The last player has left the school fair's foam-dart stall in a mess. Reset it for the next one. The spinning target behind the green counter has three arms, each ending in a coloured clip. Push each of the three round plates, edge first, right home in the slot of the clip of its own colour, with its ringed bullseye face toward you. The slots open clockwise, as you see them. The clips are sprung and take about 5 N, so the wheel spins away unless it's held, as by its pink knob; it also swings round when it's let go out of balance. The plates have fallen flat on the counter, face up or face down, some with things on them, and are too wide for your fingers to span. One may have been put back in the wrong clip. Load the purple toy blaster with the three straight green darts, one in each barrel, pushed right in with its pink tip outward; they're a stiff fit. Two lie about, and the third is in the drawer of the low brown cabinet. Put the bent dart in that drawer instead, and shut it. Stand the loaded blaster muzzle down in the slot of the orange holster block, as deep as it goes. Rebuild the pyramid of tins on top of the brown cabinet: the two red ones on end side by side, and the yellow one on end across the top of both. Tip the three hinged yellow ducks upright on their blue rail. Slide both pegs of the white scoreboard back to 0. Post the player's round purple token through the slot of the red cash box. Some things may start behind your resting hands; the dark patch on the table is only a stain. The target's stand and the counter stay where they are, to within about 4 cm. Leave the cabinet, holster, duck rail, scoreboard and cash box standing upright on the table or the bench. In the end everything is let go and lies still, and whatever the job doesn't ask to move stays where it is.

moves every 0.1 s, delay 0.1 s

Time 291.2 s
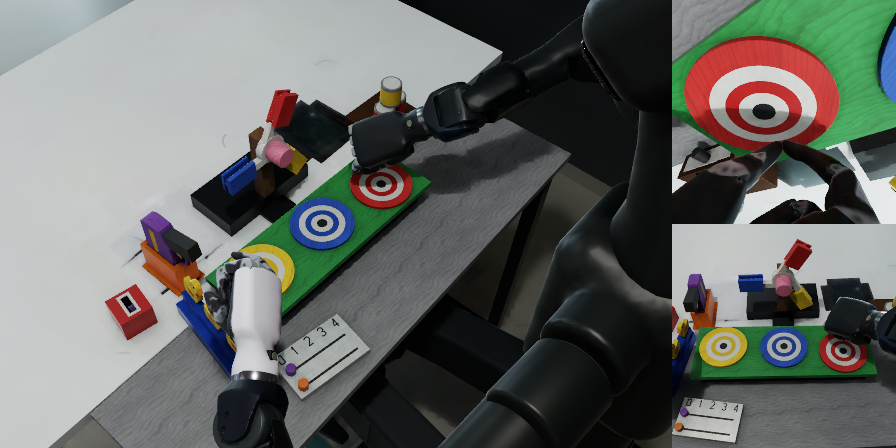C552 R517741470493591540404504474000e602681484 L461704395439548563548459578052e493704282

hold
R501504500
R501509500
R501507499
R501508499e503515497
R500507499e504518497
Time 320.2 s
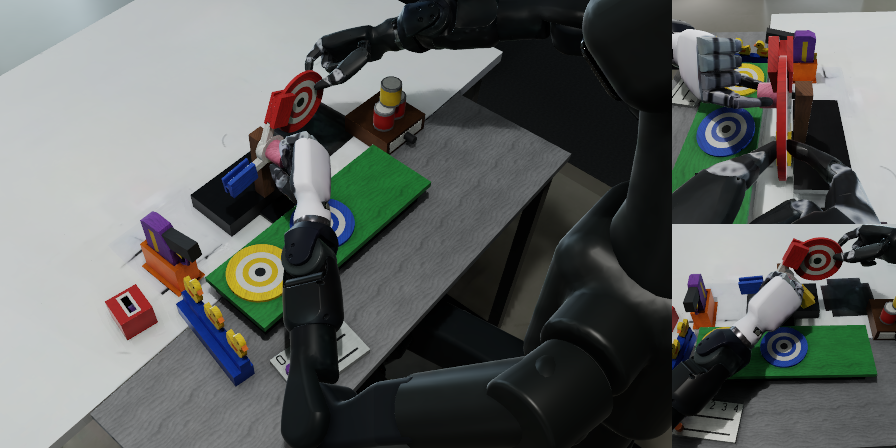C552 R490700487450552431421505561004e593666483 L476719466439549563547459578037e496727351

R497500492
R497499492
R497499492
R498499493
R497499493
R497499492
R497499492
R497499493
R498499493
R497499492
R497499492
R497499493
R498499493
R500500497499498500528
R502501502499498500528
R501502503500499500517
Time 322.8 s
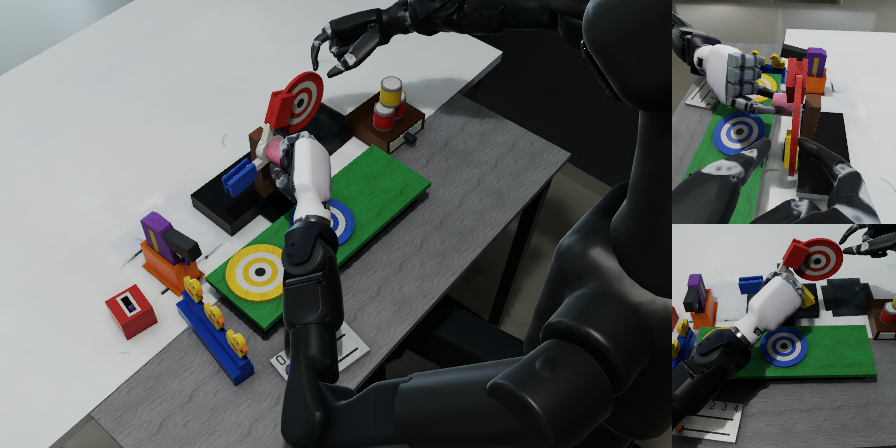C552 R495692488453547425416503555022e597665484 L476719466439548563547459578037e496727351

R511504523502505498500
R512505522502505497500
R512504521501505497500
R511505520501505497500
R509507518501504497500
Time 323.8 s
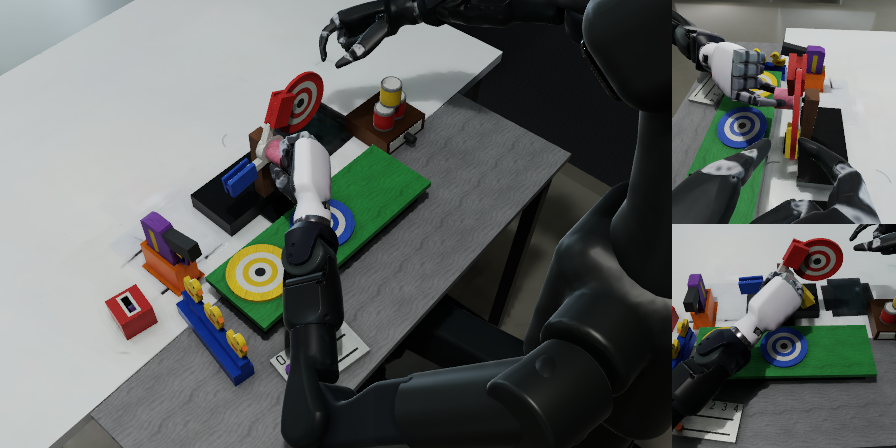C552 R498691493453548426417503555022e599664485 L476719466439548563547459578037e496727351

R503504508
R502504504
R501503502
R501501501
hold
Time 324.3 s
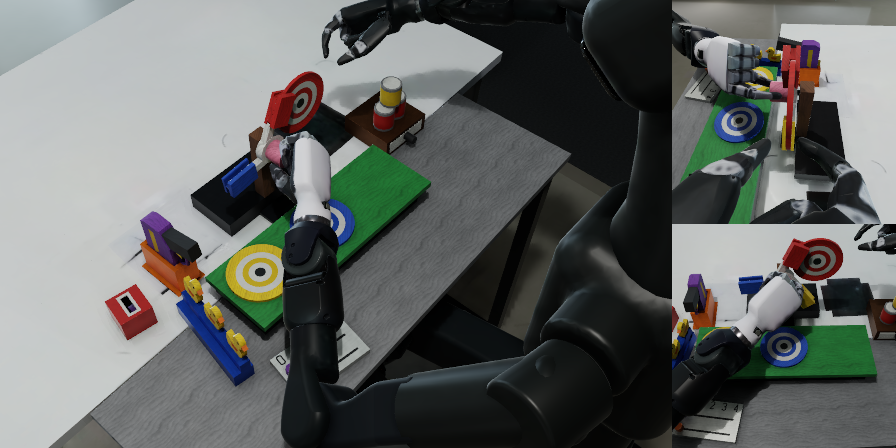C552 R499691495451549428418503557022e599663485 L476719466439548563547459578037e496727351

hold
hold
hold
R507498502506497500500 L500499500501500500525
R514495503511494499500 L500499500501500500525
R513497498515491499500 L500500500500500500515
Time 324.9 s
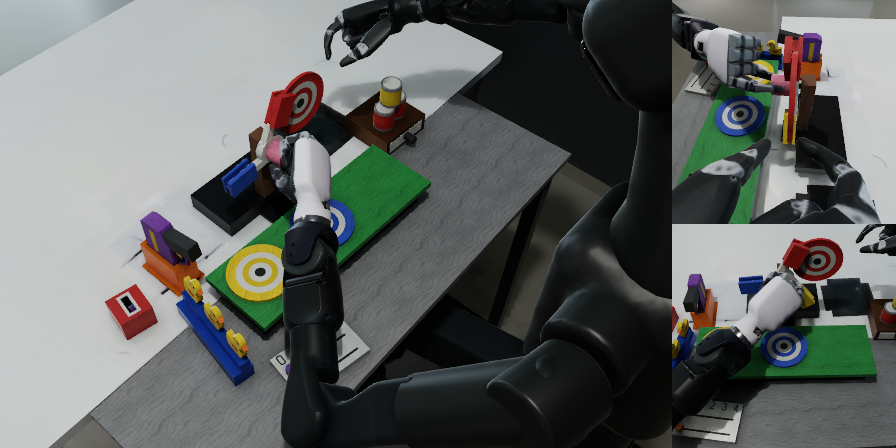C552 R501693495454553429417503556022e600663485 L476719466439548563548459578042e496727352

R508496492516490500500 L500502499500500499506
R504499486517489500500 L500503498
R502501483517489500500 L499503498
R502501483516489500475 L503502495
R502501483516489500475 L507502491
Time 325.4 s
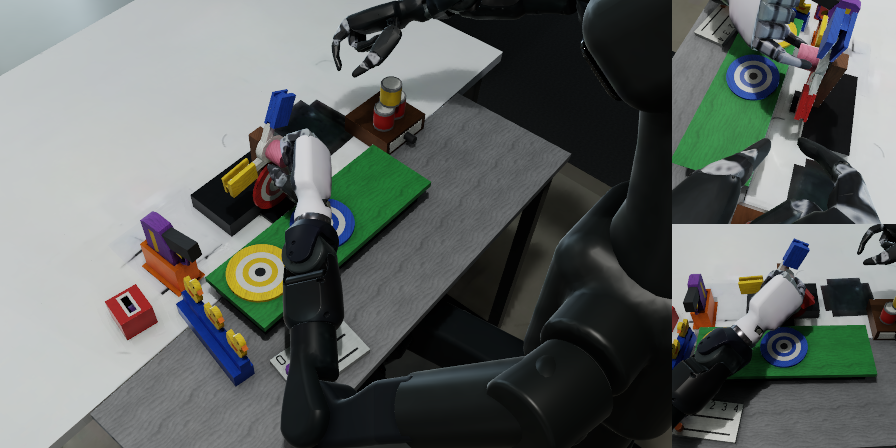C552 R505696490467573440409492540016e602658485 L477718466439548563548459578049e496727352

R502502483517489500493 L511502489
R502501482517489500500e504495500 L511503489
R502502480516489500500e503497501 L511502480
R503507481515490500500 L512501471
R504511483514491498500 L502499463
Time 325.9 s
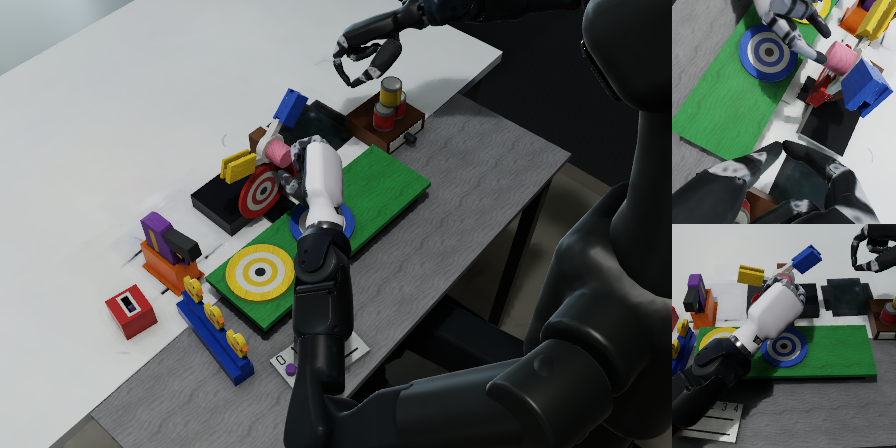C552 R507700481477589459403484519000e603655485 L482717460439547564547457577049e497729346

R502507483512492499500 L493498461
R499503483511492500500 L486496462
R498505481511492500500 L485495462
R498509480512492500500 L487495462
R497509478511492500500 L487495463
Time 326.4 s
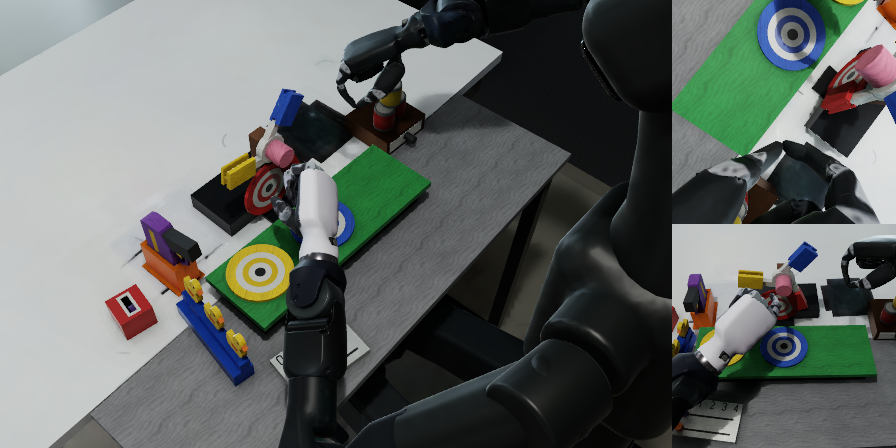C552 R509705476484595475401485506000e603652485 L479714446439547564548458577049e494729332

R496510476510492499500 L488495462
R496512476511491499500 L488494462
R495512475511491500500e488502496 L488495463
R494513474510491500500 L488495463
R494516474510492499500 L488494462
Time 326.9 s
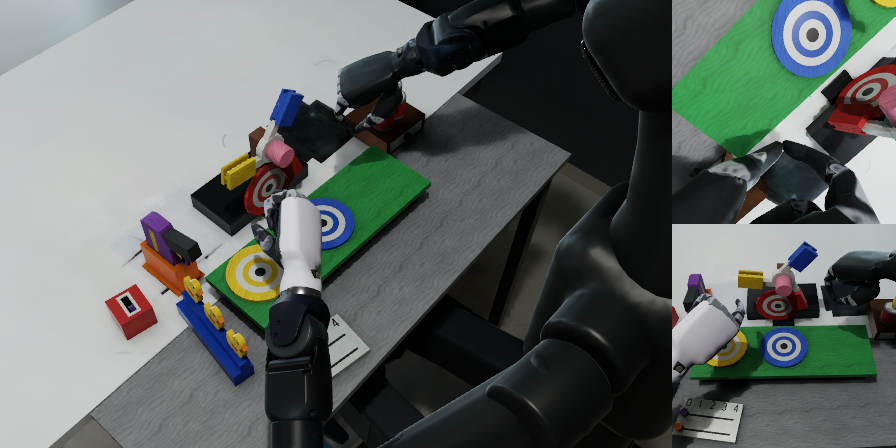C552 R509713467488599495401487490000e598651483 L473711427439548563547458578049e491724314

R493516474510492499500 L488494463
R492518473511491498500 L487494462
R489516472511490499500 L488494462
R489516472510491499500 L488494463
R486518473510491499500 L488495463
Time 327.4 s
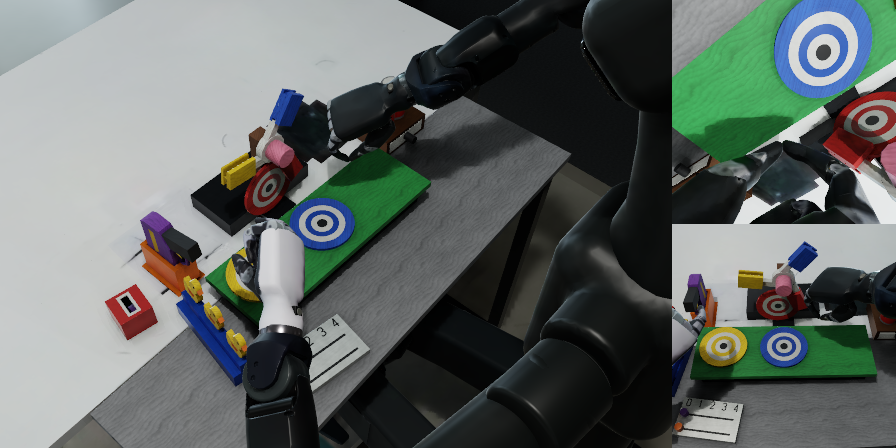C552 R507721460490599511403492478000e591652480 L468707412439548563547458577049e491717299

R484519474511490499500 L488495462
R483519474510490499500 L488495462
R482517478509492500500 L492499476
R481516482509493500500 L496502489
R481516484508493500500 L500502498
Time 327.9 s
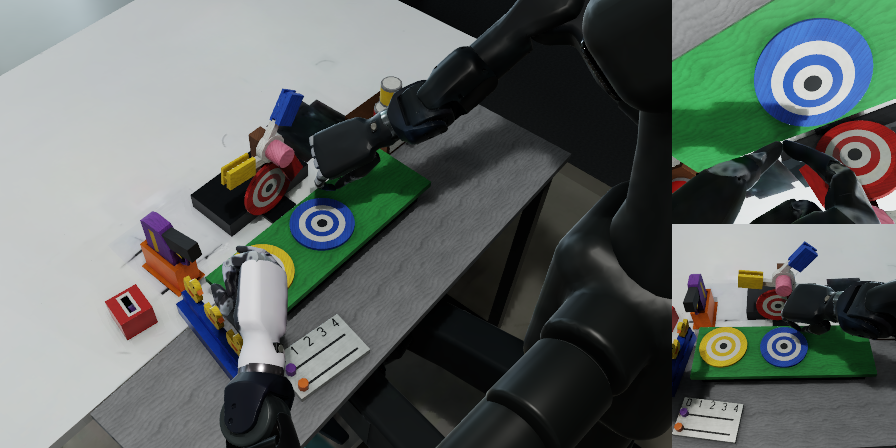C552 R501732452489595529406500465000e578656473 L463703397438547563548459578049e494707284

R483514485506494499500 L501502499
R487512486505495499500
R491511489503496500500
R494511491502497500500
R497511494
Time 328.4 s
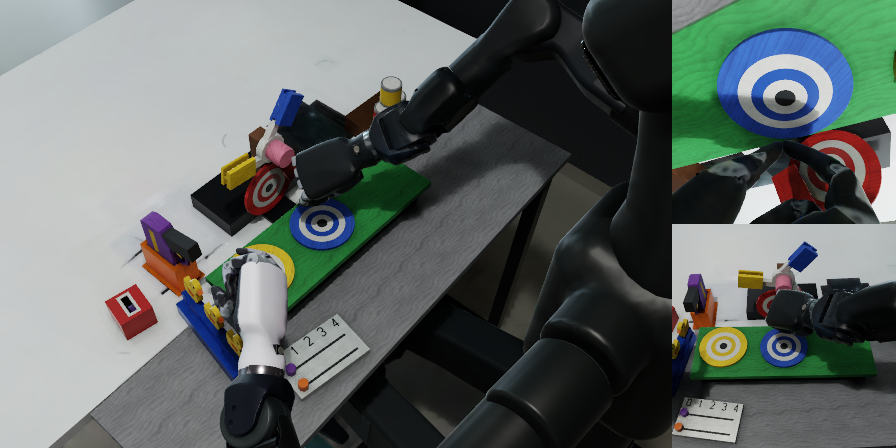C552 R495737449487592537409503460000e571659468 L463704396438548563548459578049e494707284

R498507495e499511500
R498506496e500511501
R499510498500499499500
R500512498
R499509496501499499500
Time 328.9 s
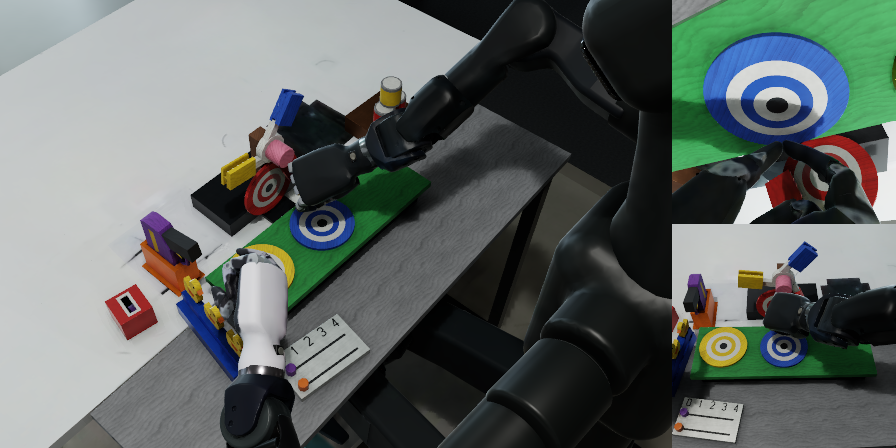C552 R493739448486591538409503459000e570662467 L463704396439548563548459578050e494707284

R500506495
R499503496
R500502497
R500502498
R500502497
R500501498
hold
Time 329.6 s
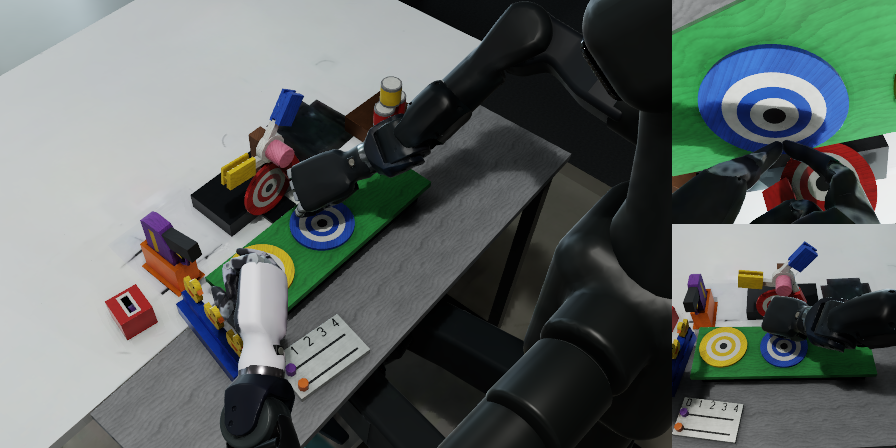C552 R493741447486591539409504458000e569663467 L463704396439548563548459578050e494707284

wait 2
R500505500
R501509501
R501511500
R501507499
R500506498
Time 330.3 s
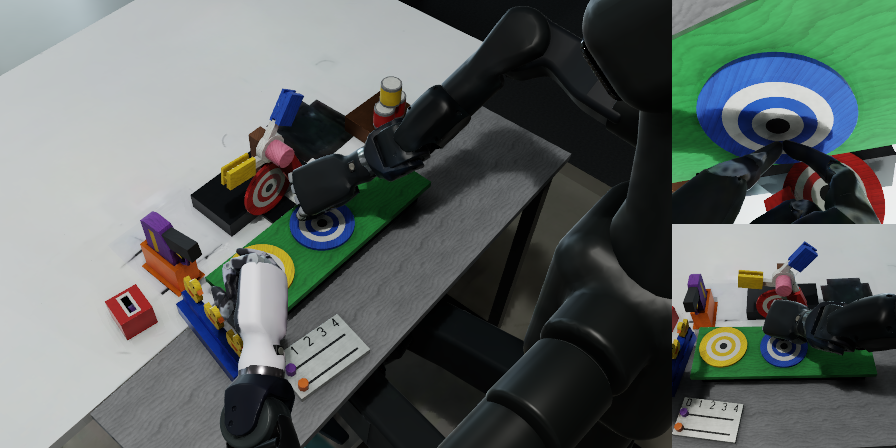C552 R494744448488591539409506458000e569665466 L463704396439548563548459578050e494707284

R500506499
R500508499e503513502
R502511499e503515503
R505512500
R505509500
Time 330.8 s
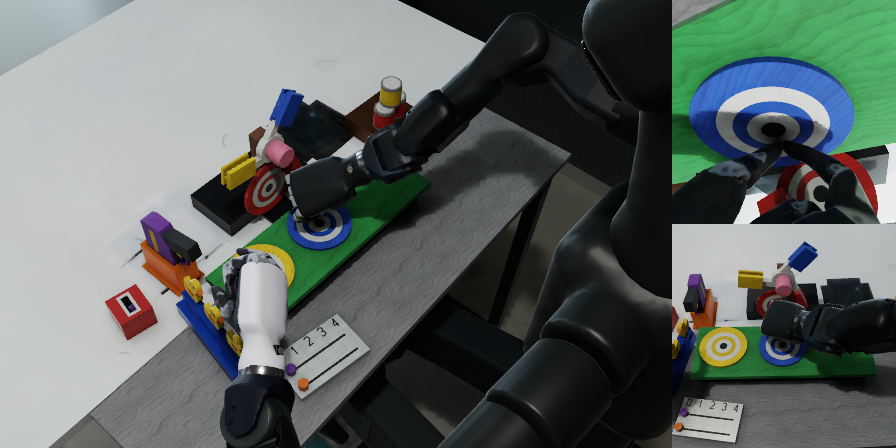C552 R492745447485591539409503458000e569668467 L463704396439548563548459578050e494707284

R505509501
R505509500
R506509500
R506508500
R506508500
R506509501
R505509501
R506508500
R506508500
R506509500
R505509501
R509508498
R513509494
R516509491
R517509489499499497500
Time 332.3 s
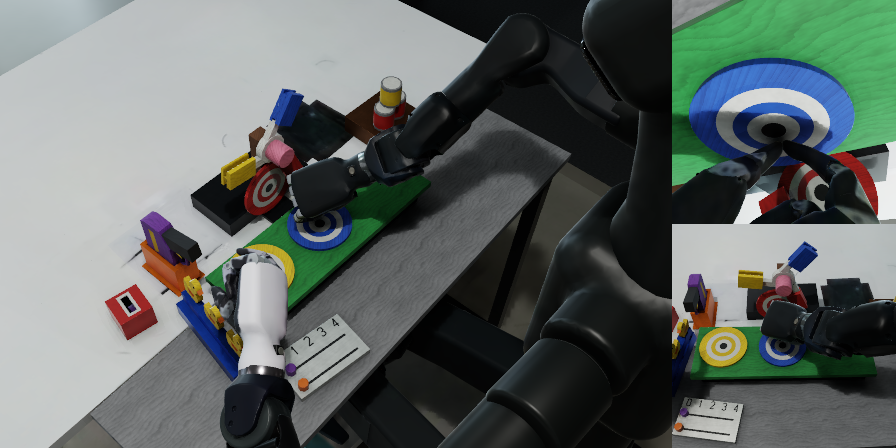C552 R492745447484590540409502459000e569669467 L463704396439548563548459578050e494707284

R517509489499499497500e508509506
R518509488499499496500e508511507
R518510489498500497500
R518509490498500497500
R518509490498500497500
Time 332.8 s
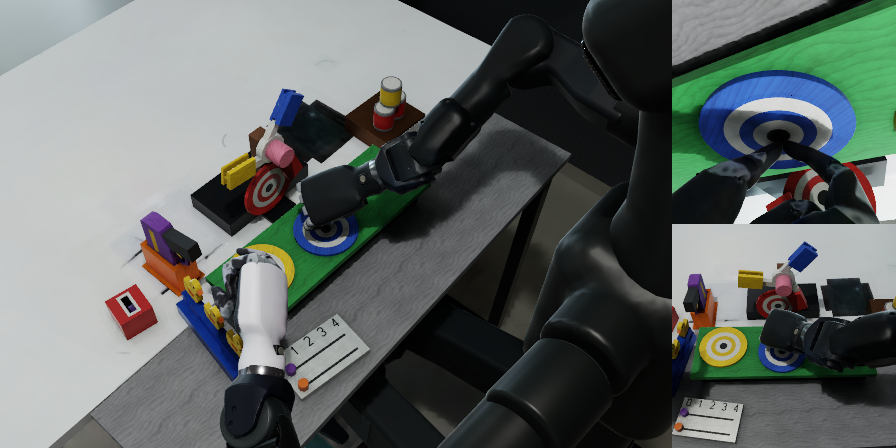C552 R497745442484590540409503458000e572672469 L463704396439548563548459578050e494707284

R518510490498500497500e518532509
R518511492498501497500e517531507
R519513492498501497500
R514511495
R514510494499500497500
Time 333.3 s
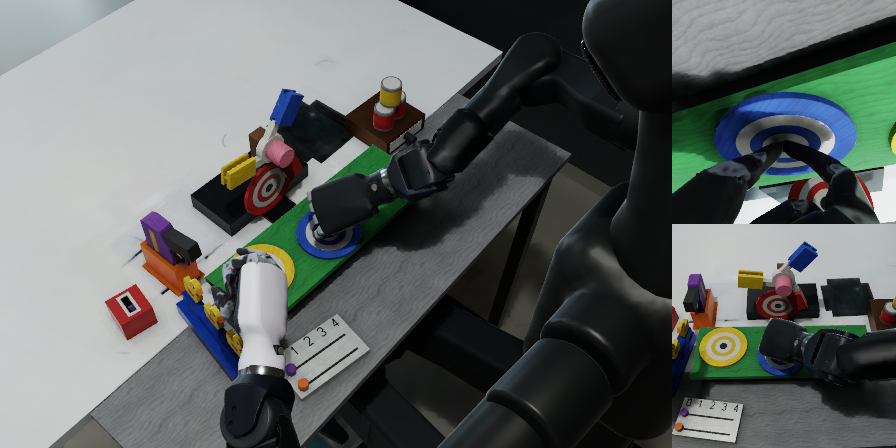C552 R501745438484590540409502458000e578682472 L463704396439548563548459578050e494707284

R514509494499500497500e511521501
R514510492498500497500e511523501
R514512493498500497500
R514511493499500497500
R515510493499500496500
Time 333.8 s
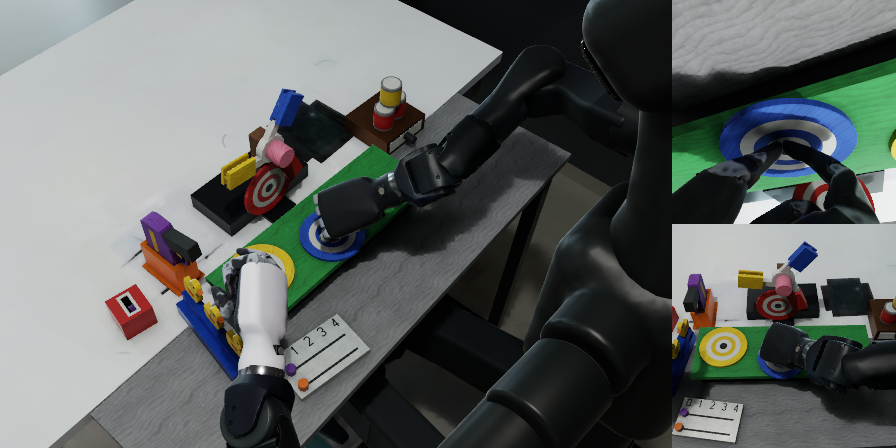C552 R503745436483590540409502458000e581688472 L463704396439548563548459578050e494707284

R513510494499499496500e510521499
R511510496499499496500e509520498
R509512497498500497500
R507510497499500497500
R507510497499500497500
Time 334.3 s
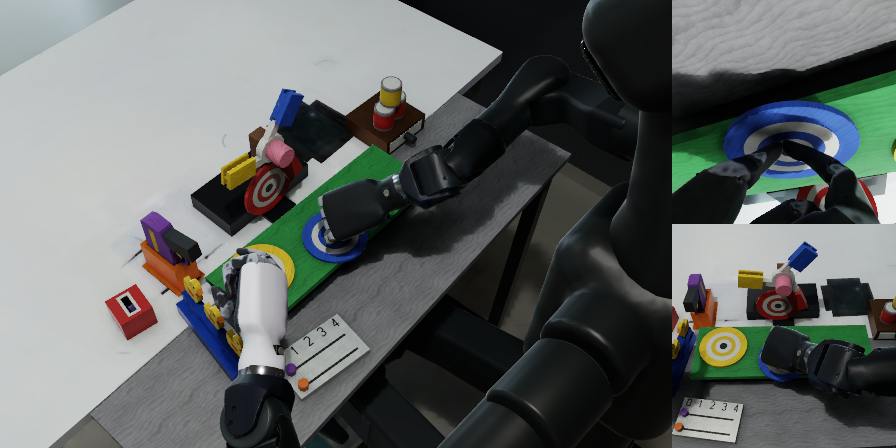C552 R505745435484591539409502458000e583692472 L463704396439548563548459578050e494707284

R507509497499499497500
R507509497499499497500
R507509497500499497500
R507509497500499497500
R507509498500500497500
R507509497499500497500
R507509498499500497500
R507509497500499497500
R507509497500499497500
R507509497499500497500
R505505498499500496500
R504500499499499496500
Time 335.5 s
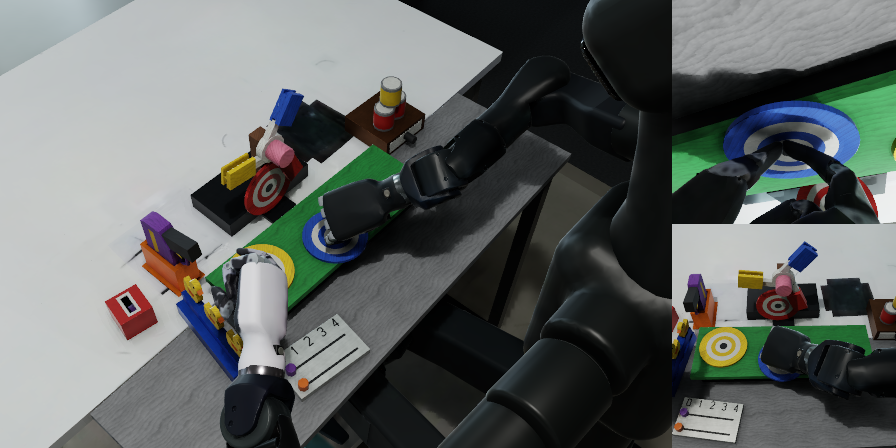C552 R505745435484590539409502458000e583693472 L463704396439548563548459578050e494707284

R503497499500499497500e503508498
R501493500e504511498
R492487506
R483479513
R481483515e495498498
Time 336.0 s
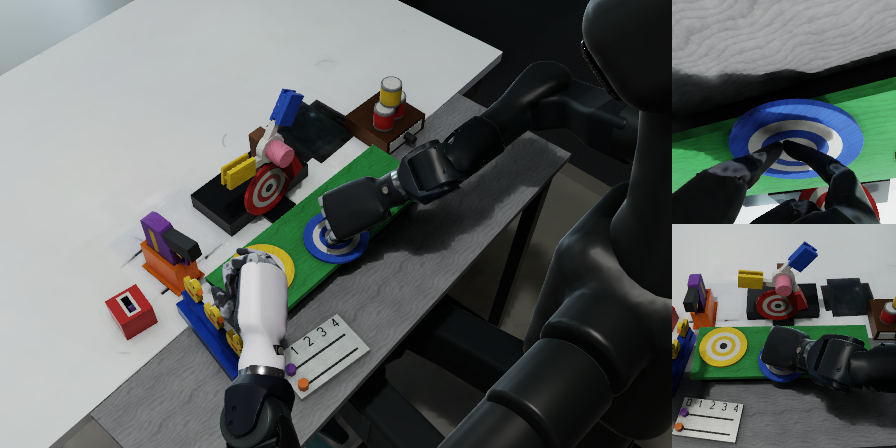C552 R506744436489592539410507457000e584695472 L463704396439548563548459578050e494707284

R484489512e498505496
R492502505
R496509502
R493503503
R492501504
